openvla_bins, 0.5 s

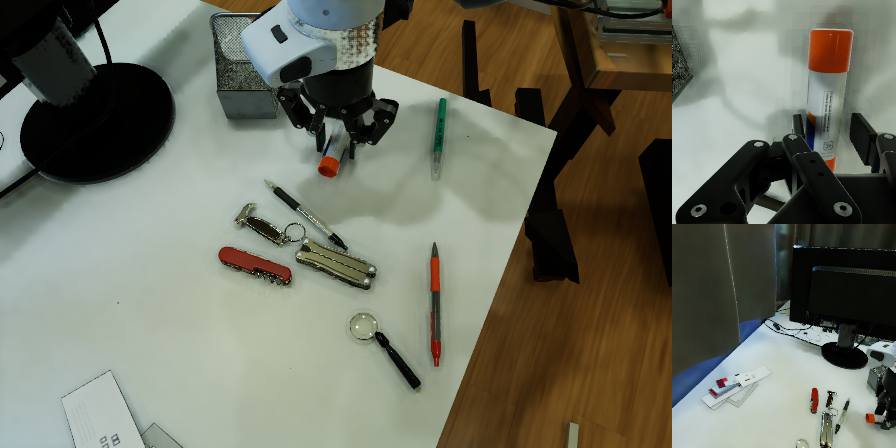R 2 -102 638, 0 46 89, 96 25 -13, 40. Camera 544, 0 -46 -89

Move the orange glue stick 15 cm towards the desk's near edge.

128 128 128 128 128 128 119
